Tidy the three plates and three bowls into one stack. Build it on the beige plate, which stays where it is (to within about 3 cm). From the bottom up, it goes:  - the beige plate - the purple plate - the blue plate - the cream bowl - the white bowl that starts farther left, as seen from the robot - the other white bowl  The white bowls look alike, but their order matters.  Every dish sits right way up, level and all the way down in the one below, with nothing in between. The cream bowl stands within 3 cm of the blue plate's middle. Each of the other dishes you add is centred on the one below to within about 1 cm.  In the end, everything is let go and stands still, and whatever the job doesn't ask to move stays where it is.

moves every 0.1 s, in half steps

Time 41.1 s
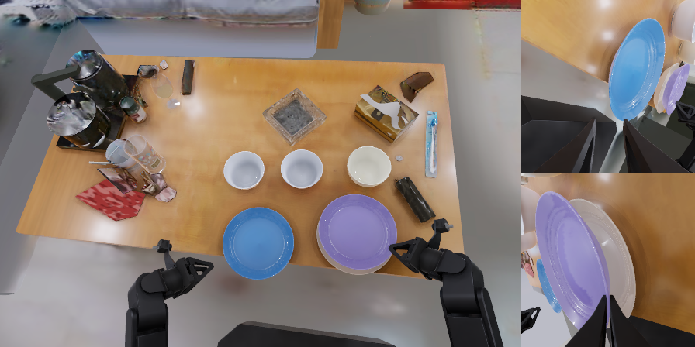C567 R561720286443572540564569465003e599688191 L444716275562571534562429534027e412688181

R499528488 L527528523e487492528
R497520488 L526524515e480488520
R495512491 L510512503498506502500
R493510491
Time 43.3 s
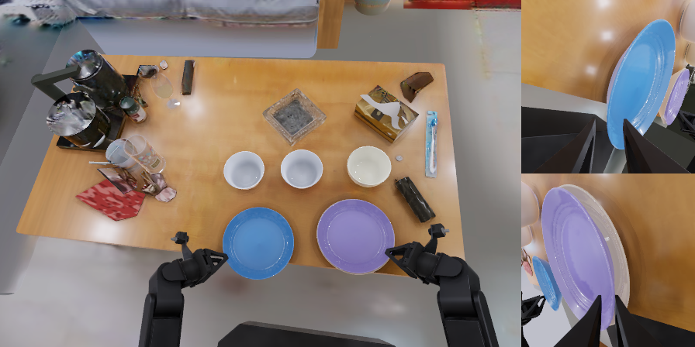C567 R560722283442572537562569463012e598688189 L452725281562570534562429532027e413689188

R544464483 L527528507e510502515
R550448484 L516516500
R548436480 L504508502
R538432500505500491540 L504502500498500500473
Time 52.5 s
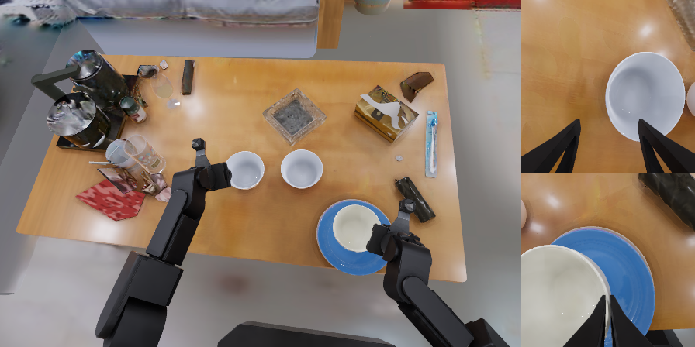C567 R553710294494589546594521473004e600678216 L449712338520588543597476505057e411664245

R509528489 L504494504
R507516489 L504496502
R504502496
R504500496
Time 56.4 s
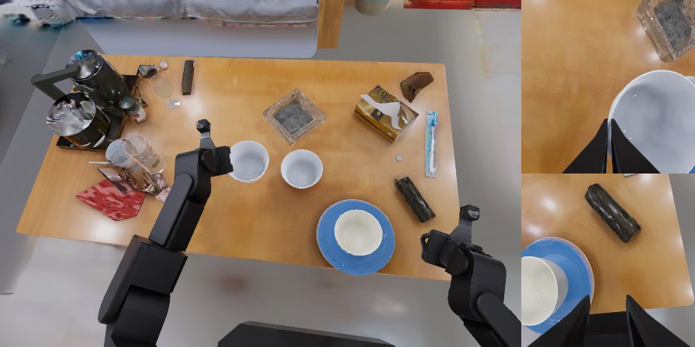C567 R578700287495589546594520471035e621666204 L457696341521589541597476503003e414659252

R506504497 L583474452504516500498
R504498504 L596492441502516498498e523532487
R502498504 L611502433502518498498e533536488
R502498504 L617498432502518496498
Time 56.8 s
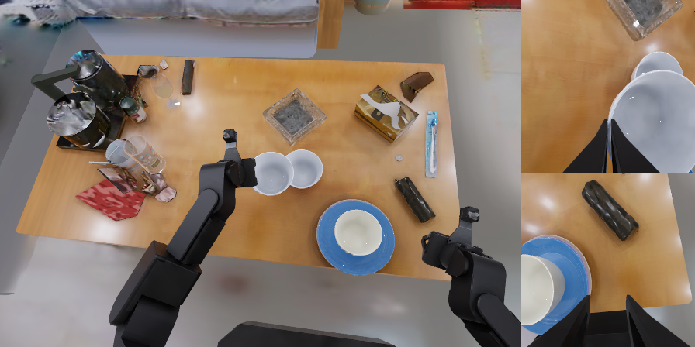C567 R579700286496589545594519471035e621666204 L475695331524589540597476495003e419663251

R502498504 L609492437502518498498
R502498504 L603492438504518496498
R502498502 L605492435504518496498
L605498431500516496498
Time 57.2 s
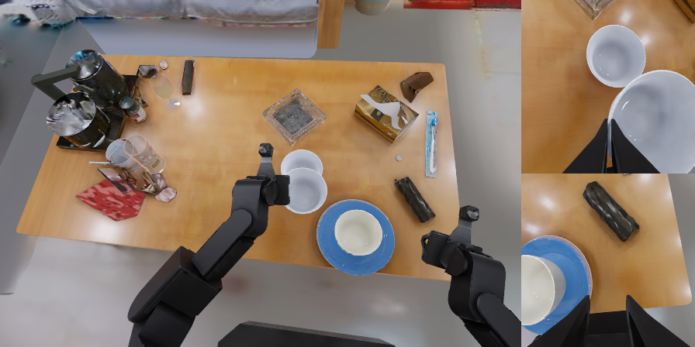C567 R579700287496589546594519472035e621665205 L495694320529588538596475485003e427667251

L607498433500518496498e544508511
L605496435502518498498e546502513
Re507488505 L603494434500518498498
Re507488505 L596482446504516496498
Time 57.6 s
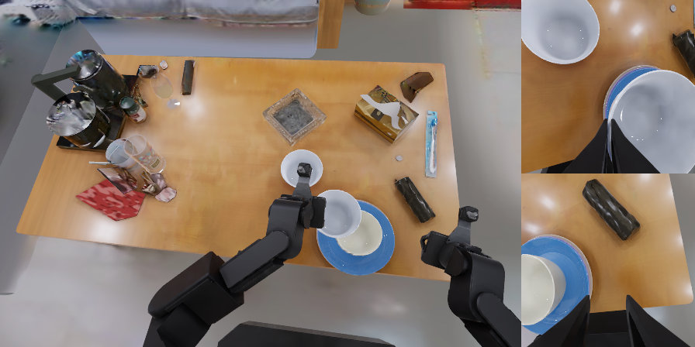C567 R578701286495589545594519471035e622665205 L512697308532589533594475477003e435670253

R504496502 L591480451504514496498
R502498502 L562496465502510498498
L547508474502508498498e523496505
L521522488e506498501
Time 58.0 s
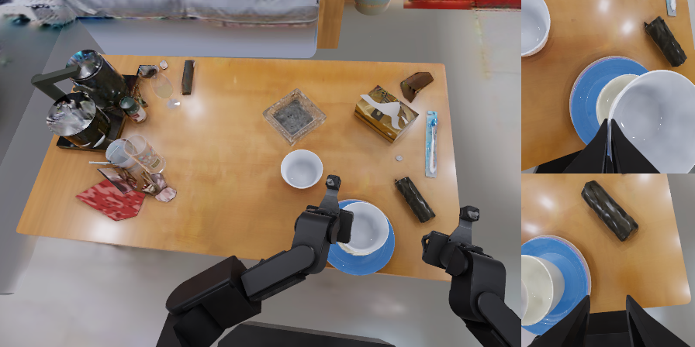C567 R579700287496589545594519471035e622664205 L527696300537587532591473469003e444671254

L505528495
L498518502
L498512496
L499506494
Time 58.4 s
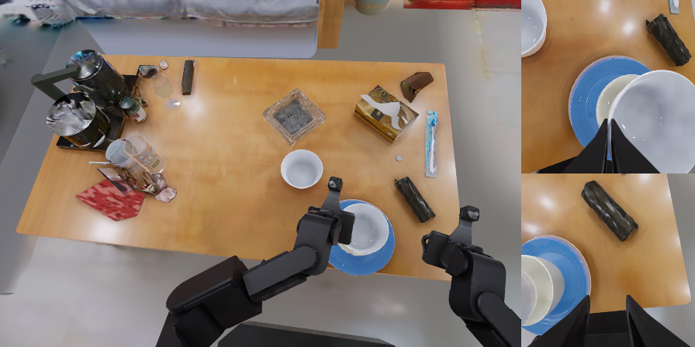C567 R579700287496589545594519471035e622664205 L527699300536587533591474468003e444671254

L499504494
L499504494
L499504494
L500506496
L500506496
L500502496
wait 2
L500518500497500494498
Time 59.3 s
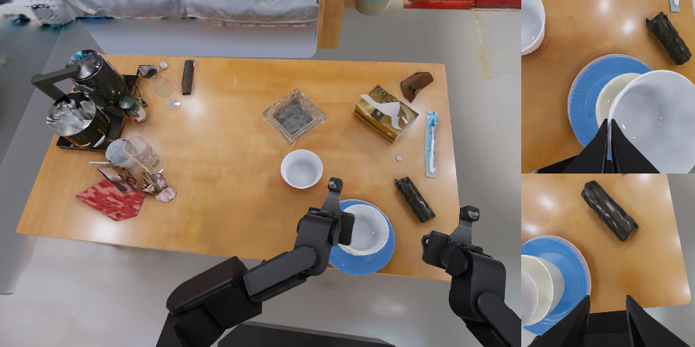C567 R579700287496589545594519471035e622664205 L528700300537587532591473467003e444672253

L500534504499500490498
L493550505497496494498
L492552503496496496498
L495534505
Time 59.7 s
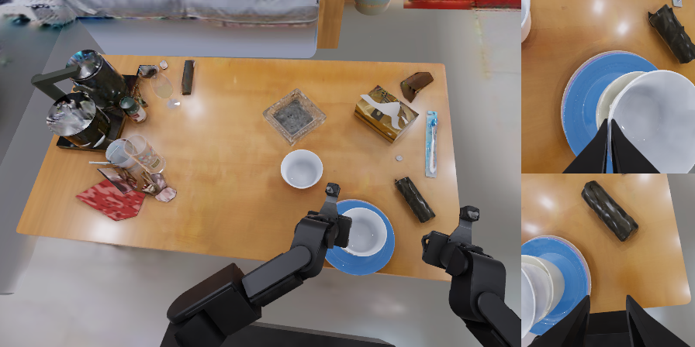C567 R579700287496589545594519471035e622664205 L528708300541586532590470467003e443675249

L496524502
L500510502
L500504498
hold
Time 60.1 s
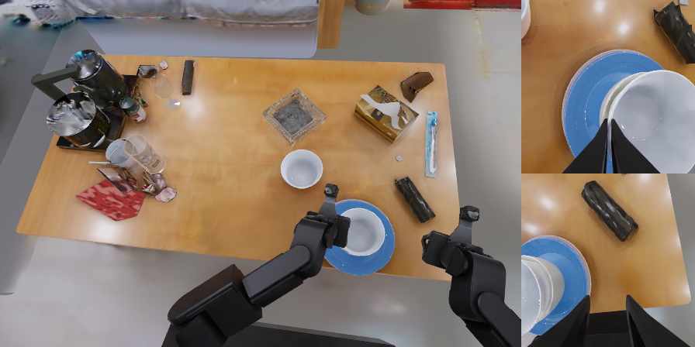C567 R579700287496589545594519471035e622664205 L528711301540586532590470468003e444676248

hold
hold
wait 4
L500502500500500502498
L500506502
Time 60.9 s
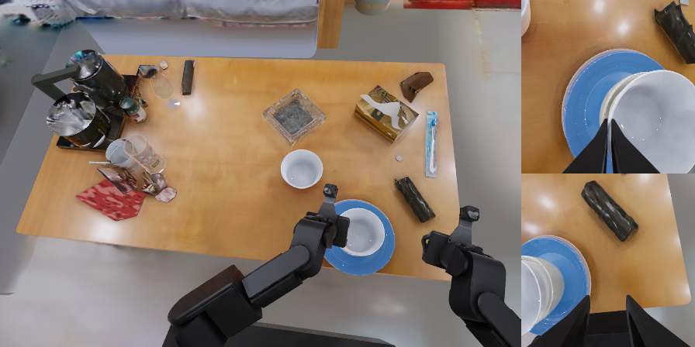C567 R579700287496589545594519471035e622664205 L528711301541586532590469469003e444677248

L500504502500500504520
L500502500500500504520
L500500502502502502515
L496500502
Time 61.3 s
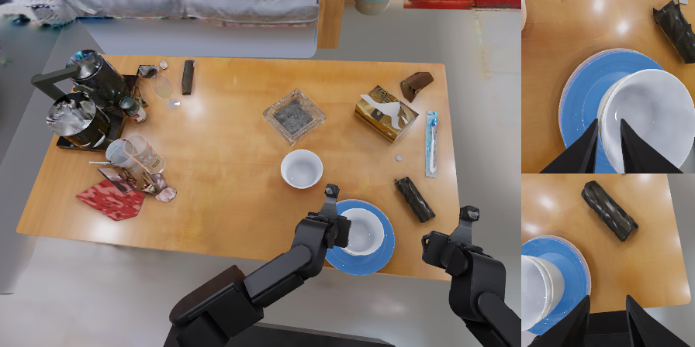C567 R579700287496589545594519471035e622664205 L529711300541586531590469468022e444677248

L492502503
L492502503
L493502505
L491484505
L489468505
L483446512502498502536
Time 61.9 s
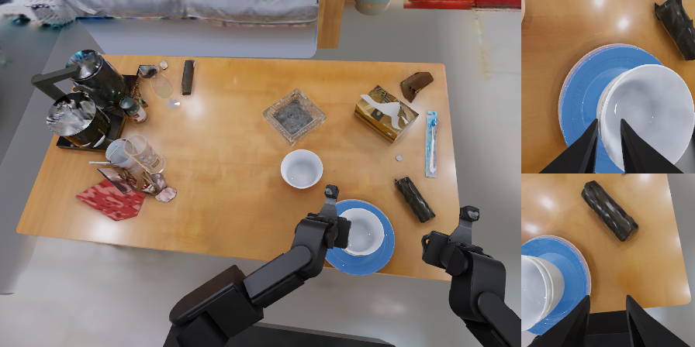C567 R579700287496589545594519471035e622664205 L528710299540587529590469470029e444676249

L475426525506496503536
L459442545508492503521
L446466557508486503500
L421492568503476506500
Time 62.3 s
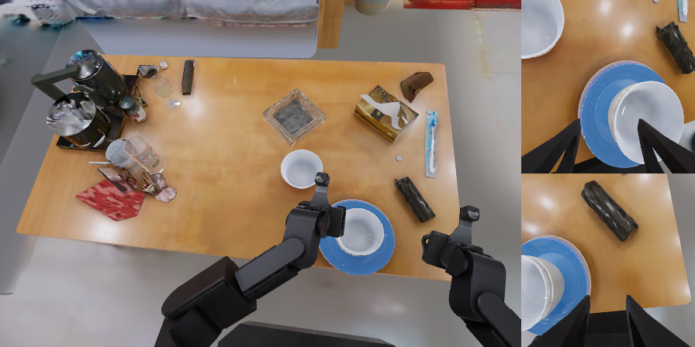C567 R579700287496589545594519471035e622664205 L521702305537587533592470475057e441672252

L407498581503472506500
L398502594503468508500
L396506593501468508500
L408512587499472506500
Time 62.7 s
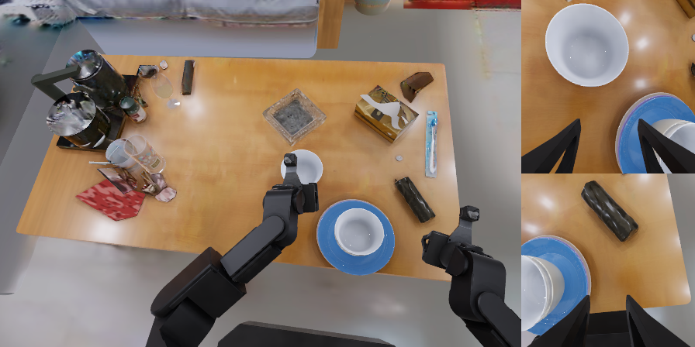C567 R579700287496589545594519471035e622664205 L505704321527588540596473493057e436669253

L413516585499474506500
L428524577499480506500
L444528569500484504500e509490511
L460526551498490502500e513494509
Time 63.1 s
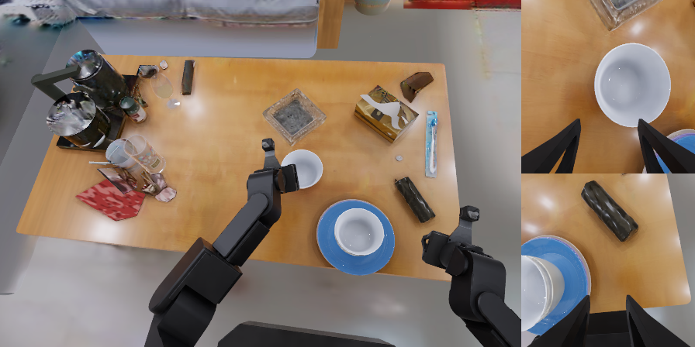C567 R579700287496589545594519471035e622664205 L493709334521588542597475503057e436667255

L478524535498494502500
L491506523
L493494513
L495486511
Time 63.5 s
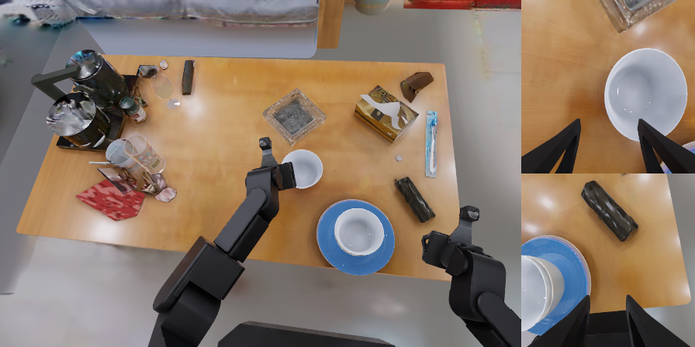C567 R579700287496589545594519471035e622664205 L492713336520589542597476505057e438668256

L495486511
L497486510
L495486511
L497490508
L497494506
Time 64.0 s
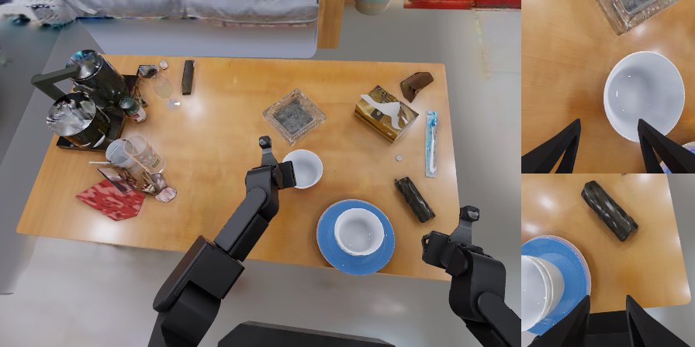C567 R579700287496589545594519471035e622664205 L492712337520588542597476505057e438667256

L497494506
L497492506
L497492506
L497492506
L499492506
L497492506
L498492504
L498494504
L498494504
L498494504
L498494504
L498494504
L498496502
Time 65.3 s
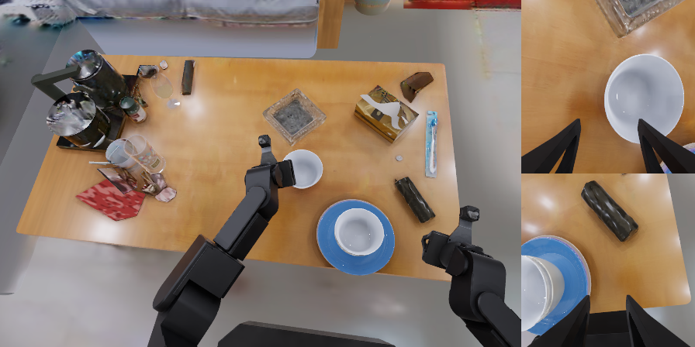C567 R579700287496589545594519471035e622664205 L491711338520588543597476505057e438667256

hold
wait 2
L497508510
L496520521
L499530522
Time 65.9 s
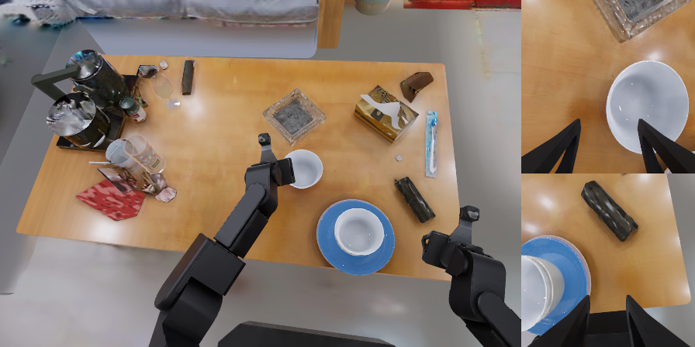C567 R579700287496589545594519471035e622664205 L491714341519588544597476504057e439666257

L502534520
L504534514
L501530512
L501518506496498500460
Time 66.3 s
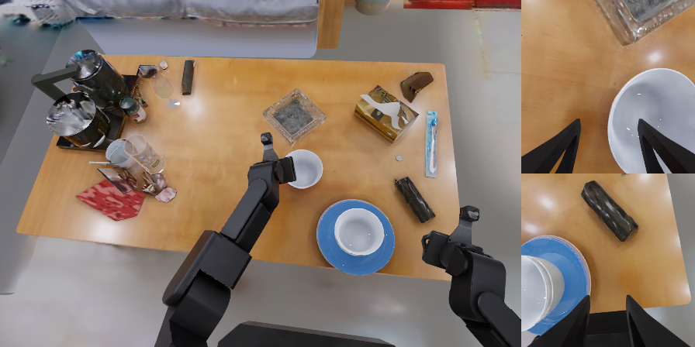C567 R579700287496589545594519471035e622664205 L492719344519588544597476505057e443665259

L500506500498498500460
L502498500500500498460
L502498500500500498479
hold
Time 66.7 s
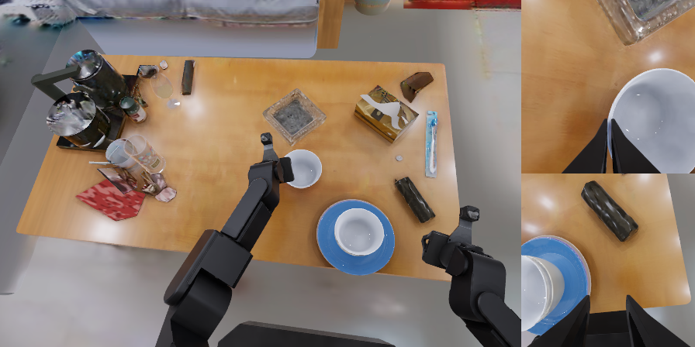C567 R579700287496589545594519471035e622664205 L492720344519588543597477505003e444665259

hold
hold
L504484496
L505470493
L511442493
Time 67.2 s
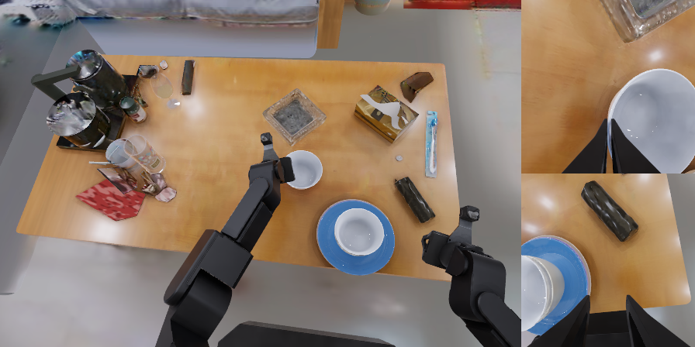C567 R579700287496589545594519471035e622664205 L492718342519589541597476508003e443665259

L515422492
L515402494508506501498
L521392489508508501498
L536390482510512501498
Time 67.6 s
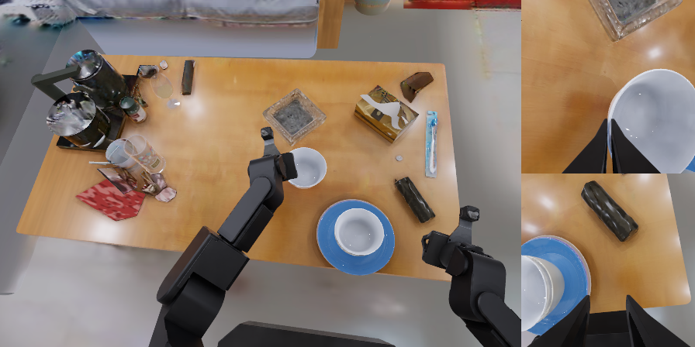C567 R579700287496589545594519471035e622664205 L495704339519590539597476508003e441663260

L545398469512514499498
L560422447510520499498e496500496
L566442430508524499498
L577470415506528497498
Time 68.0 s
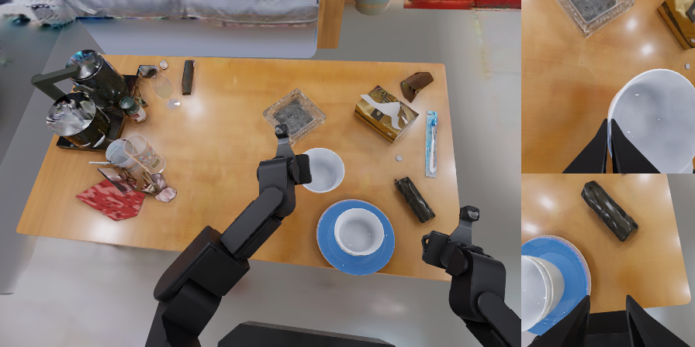C567 R579700287496589545594519471035e622664205 L503690331523589540597475499003e440662261

L577492404504530498498
L579502400500528498498
L581496404502528498498e513508494
L580490412504528496498e514500502
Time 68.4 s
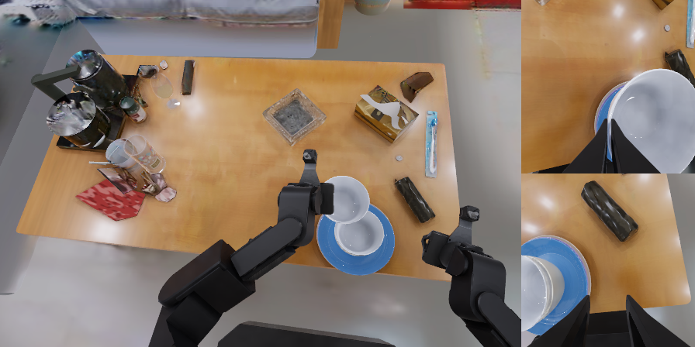C567 R579700287496589545594519471035e622664205 L518692312531589534595474481003e442666258

L567488422504526498498
L549500440504520498498
L542516449502516498498
L524528463500510498498
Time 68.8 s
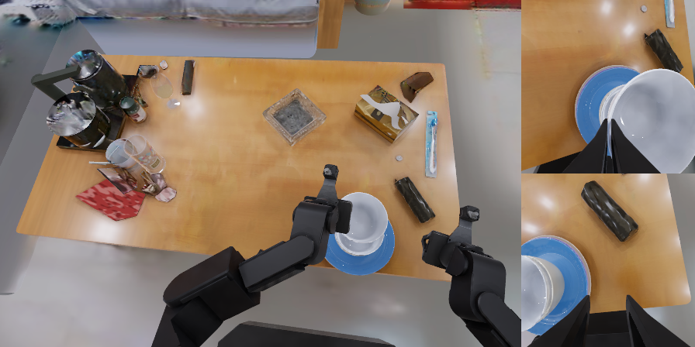C567 R579700287496589545594519471035e622664205 L526692304536587533592473471003e444667258

L515532474500506500498e497504494
L508518485e496496502
L499506490
L496494502
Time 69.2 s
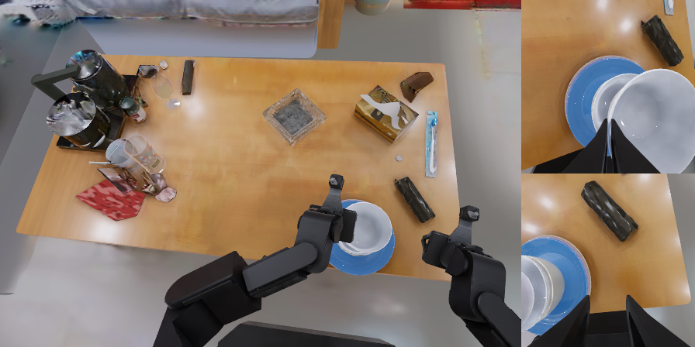C567 R579700287496589545594519471035e622664205 L529697300537588530591472469003e444668256

L496494502
L496494502
L496494502
L496494502
L496494502
L496496502
L498494500
L500494500
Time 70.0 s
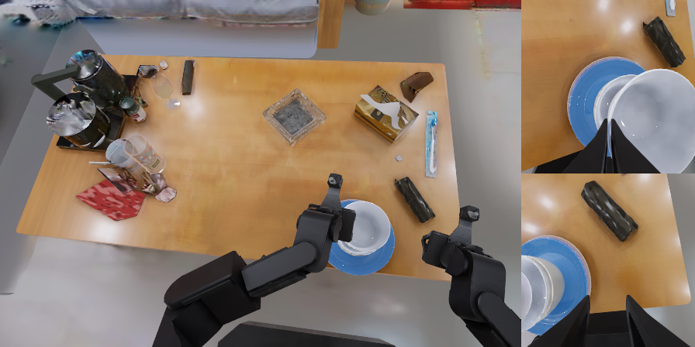C567 R579700287496589545594519471035e622664205 L528696301537588531591473470003e444668257

L502494498
L502494500
L502494500
L500496498
L502496498
L500496498
L502496498
L500512498499502492498
L500530498498500486498
L491552493491496489498
L490566485490498497498
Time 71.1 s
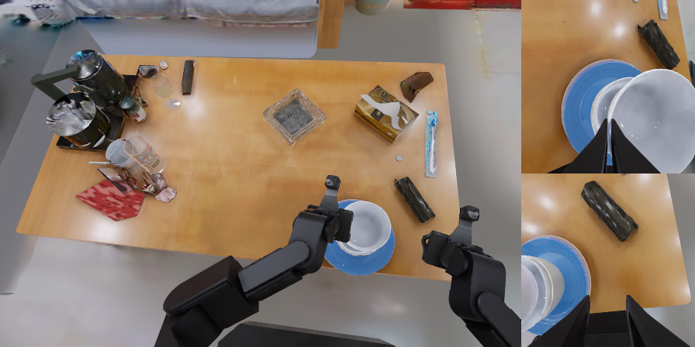C567 R579700287496589545594519471035e622664205 L529699301543584532589467468003e443671253

L493550495494498499498
L496534496
L496520496
L497510494
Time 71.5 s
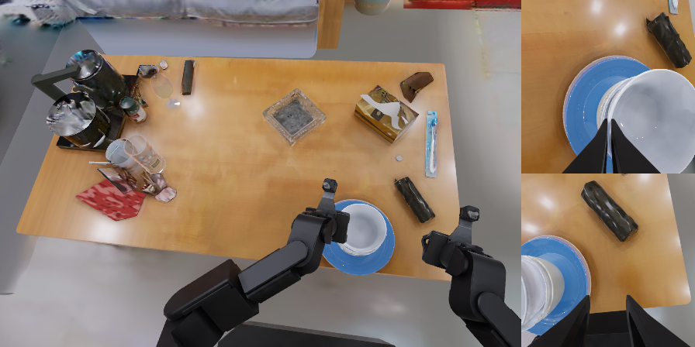C567 R579700287496589545594519471035e622664205 L528705302543585531589467469003e442674251

L499508492
L499508492
L501508492
L499508492
L499508492
L501508492
L499508492
L499508492
L499508492
L499508492
L499508492
L499506494
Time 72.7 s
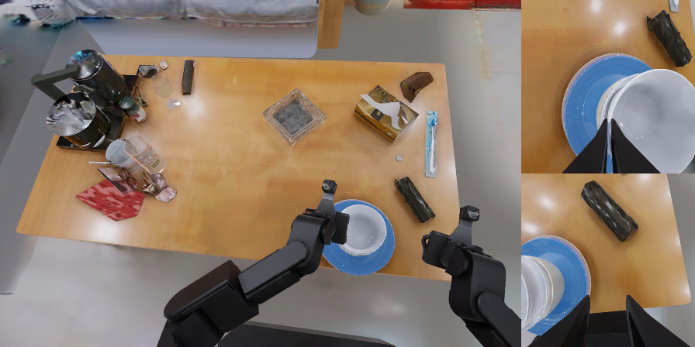C567 R579700287496589545594519471035e622664205 L528706301543585531589466469003e442674250

hold
hold
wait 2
L502502500
L502506500
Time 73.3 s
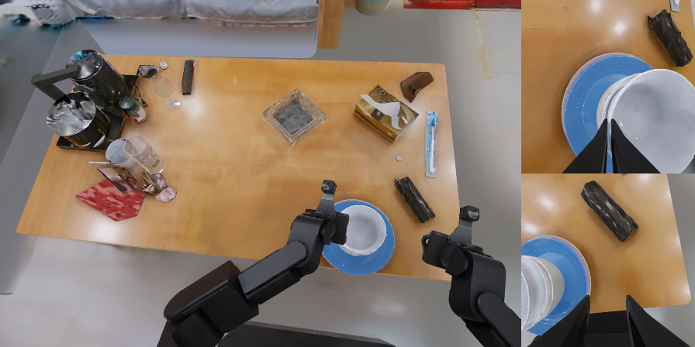C567 R579700287496589545594519471035e622664205 L528707301543585530589466469003e442674250

L500506498500500500520
L500502498500500500520
L502500498500500500514
L504500496
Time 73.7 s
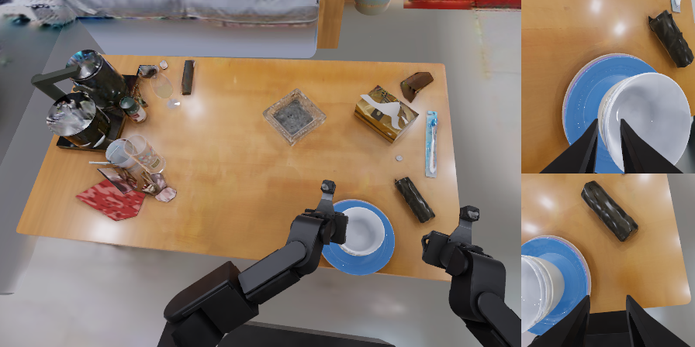C567 R579700287496589545594519471035e622664205 L527707301543585531589466469021e442675250

L502500496
hold
L498482496
L496464498
L484440504502502500515
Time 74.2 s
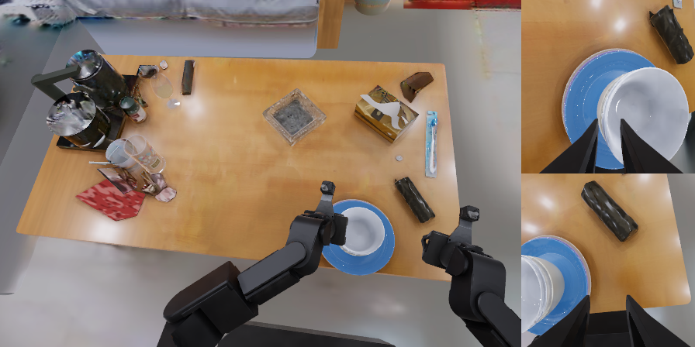C567 R579700287496589545594519471035e622664205 L527706300543586528589465471025e441674250

L473420511506502499515
L441428515508500499508
L420448507
L409470501
